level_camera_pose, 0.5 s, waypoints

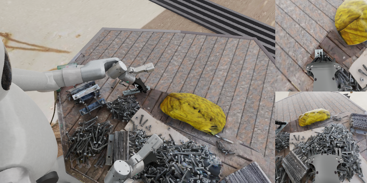R 83 927 362, 60 60 53, 65 2 -76, 69. L 46 1047 794, 58 79 17, 28 0 -96, 3. Camera 1084, 0 80 59, 100 0 0
R521732341560560553565502424069 L512762449558579517528500404003

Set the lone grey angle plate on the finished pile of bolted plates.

L512746449559578518528500404000
